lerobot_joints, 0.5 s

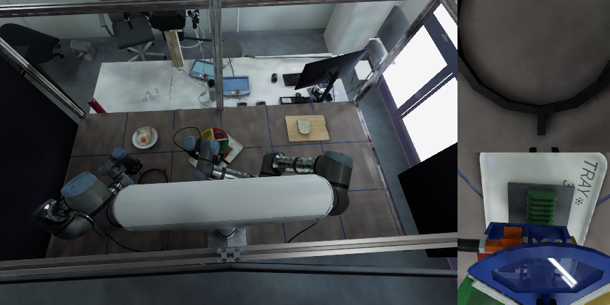R joints 26 -15 76 -119 79 -71, 517 81 269, 40 -30 -87, 62 78 1, 8. L joints -57 -86 -90 -124 -127 84, 445 639 54, 0 0 -100, -79 61 0, 16. Camera -192 -6 1651, 42 -3 -91, -7 -100 0
{"right_j1.pos": 25.7, "right_j2.pos": -14.7, "right_j3.pos": 75.5, "right_j4.pos": -118.9, "right_j5.pos": 79.1, "right_j6.pos": -71.4, "right_grip.pos": 9, "left_j1.pos": -57.3, "left_j2.pos": -85.9, "left_j3.pos": -90.3, "left_j4.pos": -124.1, "left_j5.pos": -126.8, "left_j6.pos": 84.1, "left_grip.pos": 18}

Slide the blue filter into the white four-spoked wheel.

{"right_j1.pos": 25.9, "right_j2.pos": -15.3, "right_j3.pos": 75.4, "right_j4.pos": -118.4, "right_j5.pos": 79.2, "right_j6.pos": -71.6, "right_grip.pos": 0, "left_j1.pos": -57.3, "left_j2.pos": -85.9, "left_j3.pos": -90.3, "left_j4.pos": -124.1, "left_j5.pos": -126.8, "left_j6.pos": 84.1, "left_grip.pos": 18}
